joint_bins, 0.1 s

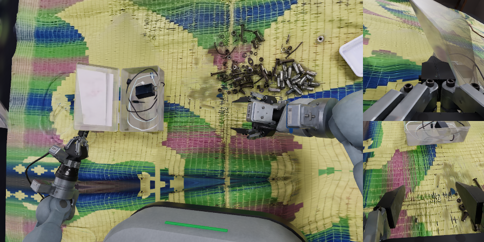R joints -64 47 2 87 7 6 -58, 314 -90 154, 6 82 -57, 100 -8 0, 65. L joints 98 -67 -43 -69 -45 -27 46, 303 381 133, 94 -26 -20, -19 -93 30, 0. Camera 284 -198 850, 2 34 -94, 0 -94 -34

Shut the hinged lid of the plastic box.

128 128 128 128 128 128 128 166 138 130 128 107 135 140 115 0
